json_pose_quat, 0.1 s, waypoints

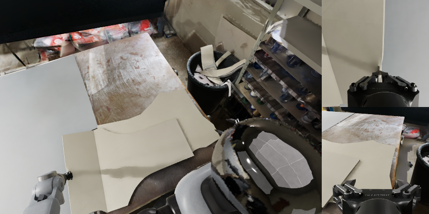R 298 -336 181, 78 24 -58, 28 -96 -1, 102. L 418 551 108, 44 7 -89, 8 99 11, 9. Camera 0 189 1119, 50 -23 -84, -42 -91 0
{"right": {"position": [0.298, -0.336, 0.181], "rotation": [0.070, -0.880, -0.125, -0.453], "gripper": 0.102}, "left": {"position": [0.418, 0.551, 0.108], "rotation": [0.227, 0.050, 0.972, 0.046], "gripper": 0.009}}

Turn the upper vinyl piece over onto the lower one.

{"left": {"position": [0.418, 0.562, 0.073], "rotation": [0.222, 0.041, 0.974, 0.014], "gripper": 0.000}}
